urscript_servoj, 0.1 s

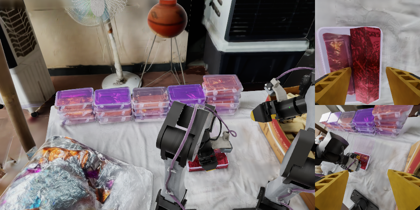R joints -29 73 76 -82 -41 -43, 248 -175 251, 46 50 -74, 40 -85 -33, 79. L joints -29 92 50 -42 14 56, 223 -10 43, -2 -27 -96, -100 -6 4, 69. Camera -354 219 855, 74 -4 -67, -5 -100 0
servoj([-0.5135, 1.2721, 1.3320, -1.4236, -0.7167, -0.7474]) # right
rq_move(39) # right
servoj([-0.5126, 1.6009, 0.8731, -0.7290, 0.2479, 0.9843]) # left
rq_move(66) # left

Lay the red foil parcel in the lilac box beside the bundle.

rq_move(38) # right
servoj([-0.5067, 1.5974, 0.8780, -0.7296, 0.2402, 0.9873]) # left
rq_move(64) # left
